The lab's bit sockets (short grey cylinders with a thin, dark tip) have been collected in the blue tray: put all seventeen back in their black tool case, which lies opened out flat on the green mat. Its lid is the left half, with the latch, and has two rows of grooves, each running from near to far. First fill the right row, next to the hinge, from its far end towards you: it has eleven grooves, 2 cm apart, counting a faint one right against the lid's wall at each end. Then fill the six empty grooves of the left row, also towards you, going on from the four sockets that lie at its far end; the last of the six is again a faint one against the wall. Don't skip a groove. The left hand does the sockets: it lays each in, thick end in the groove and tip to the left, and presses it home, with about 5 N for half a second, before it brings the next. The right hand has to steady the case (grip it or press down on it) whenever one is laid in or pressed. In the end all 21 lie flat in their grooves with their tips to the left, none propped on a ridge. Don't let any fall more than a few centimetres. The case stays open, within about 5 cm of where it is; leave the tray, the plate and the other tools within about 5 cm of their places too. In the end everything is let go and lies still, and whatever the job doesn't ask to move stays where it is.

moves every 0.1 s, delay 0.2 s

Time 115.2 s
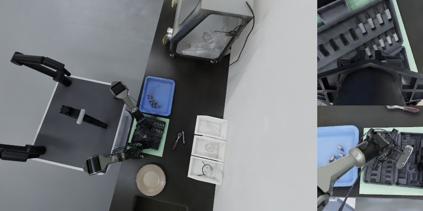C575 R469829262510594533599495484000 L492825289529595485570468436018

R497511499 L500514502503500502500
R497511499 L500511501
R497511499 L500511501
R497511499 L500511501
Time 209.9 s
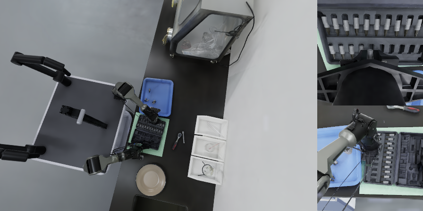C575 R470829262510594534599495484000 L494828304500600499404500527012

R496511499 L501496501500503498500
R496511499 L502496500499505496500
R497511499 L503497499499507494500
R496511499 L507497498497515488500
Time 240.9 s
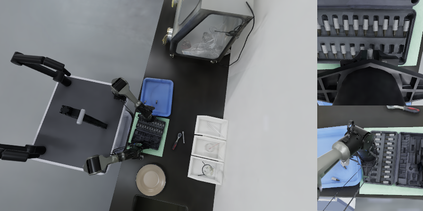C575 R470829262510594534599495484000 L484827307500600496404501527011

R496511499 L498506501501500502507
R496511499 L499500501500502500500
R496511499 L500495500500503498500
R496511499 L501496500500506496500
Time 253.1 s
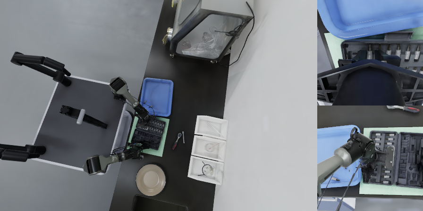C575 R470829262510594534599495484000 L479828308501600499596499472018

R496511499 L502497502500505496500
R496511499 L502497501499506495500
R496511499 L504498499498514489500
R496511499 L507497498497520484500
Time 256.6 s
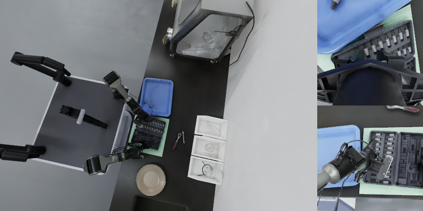C575 R470829262510594534599495484000 L484820309530594485580466451025

R496511499 L504496523485445512500
R496511499 L503497525485442513500
R496511499 L503497525485441513500
R496511499 L503496525485440512500
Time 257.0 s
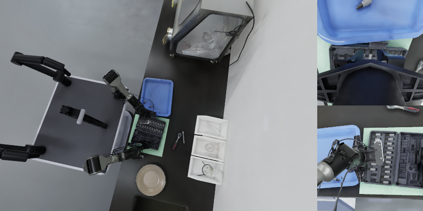C575 R470829262510594534599495484000 L486820314529595487596471500025

R496511499 L503496525485439511500
R496511499 L503499525486439512500
R496511499 L503503525488439513500
R496511499 L502508525489439514500
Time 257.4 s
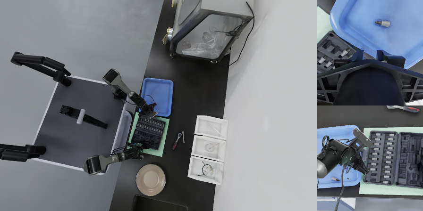C575 R470829262510594534599495484000 L489820323525597491570488570025

R496511499 L502511524491439514500
R496511499 L502513522492442514500
R496511499 L502512520494445513500
R496511499 L501510517495454512500
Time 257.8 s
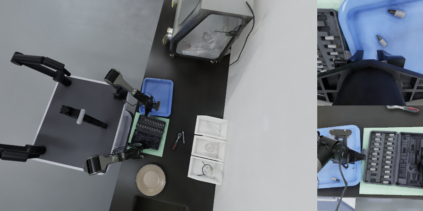C575 R470829262510594534599495484000 L490823331517598495511503599025

R496511499 L500508514496462510500
R496511499 L498506510498475508500
R496511499 L496504506499484506500
R496511499 L495502504500491505500
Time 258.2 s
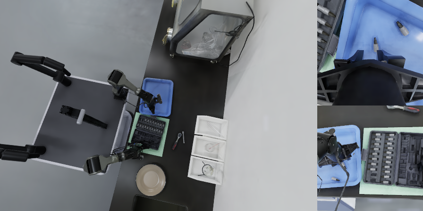C575 R470829262510594534599495484000 L492826335511599497470507595025

R496511499 L495500502500495504500
R496511499 L495499502500497504500
R496511499 L495499502500498504500
R496511499 L494499502500498504500
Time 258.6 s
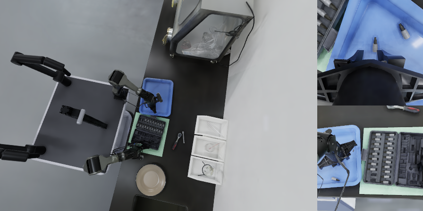C575 R470829262510594534599495484000 L493827336510599497461507592025

R496511499 L495500502501499503500
R496511499 L497500501
R496511499
R496511499
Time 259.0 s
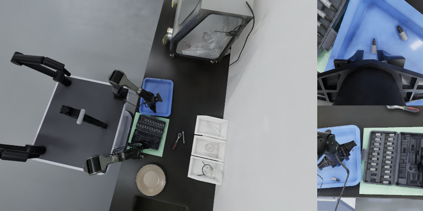C575 R470829262510594534599495484000 L491826336508600497459506591025

R496511499
R496511499
R496511499 L497508501501500502500
R496511499 L495515502502500505500
R496511499 L494518503503500506500
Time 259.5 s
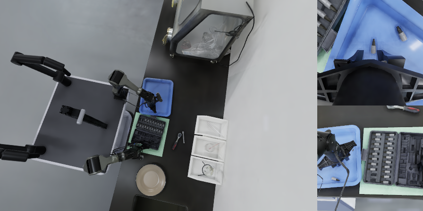C575 R470829262510594534599495484000 L491827336507600498459505591025

R496511499 L494518503503500506500
R496511499 L495513502502500505500
R496511499 L496510502501500503500
R496511499 L498506502
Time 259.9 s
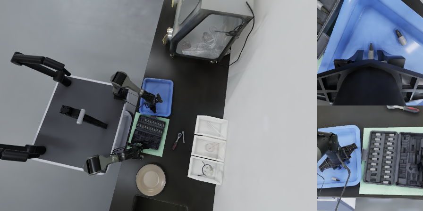C575 R470829262510594534599495484000 L490832337501600500458500591025

R496511499 L497506502
R496511499 L497505501501501502482
R496511499 L497505501501501502482
R496511499 L496505502501501502492
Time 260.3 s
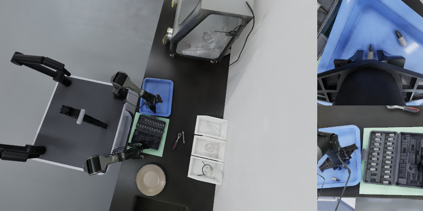C575 R470829262510594534599495484000 L490832337500600501458499591021

R496511499 L496505502
R496511499 L496505502
R496511499 L496505502
R496511499 L496505502
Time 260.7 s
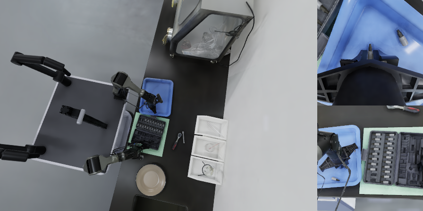C575 R470829262510594534599495484000 L490832337500600501458500591010

R496511499 L496505502
R496511499 L496505502
R496511499 L496505502
R496511499 L496495502
R496511499 L496485502
R496511499 L495478500500504499500
R496511499 L498471498498507494500
R496511499 L498463492496518489500
R496511499 L495459487496529486500
R496511499 L489470481499544490500
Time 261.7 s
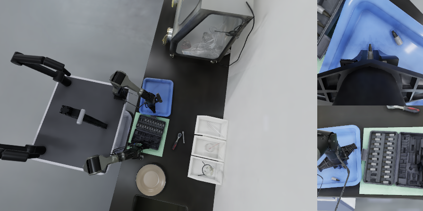C575 R470829262510594534599495484000 L489826337503600499463502593010

R496511499 L486483477502553493500
R496511499 L485492474504559495500
R496511499 L485494472504562495500
R496511499 L485494472504564494500
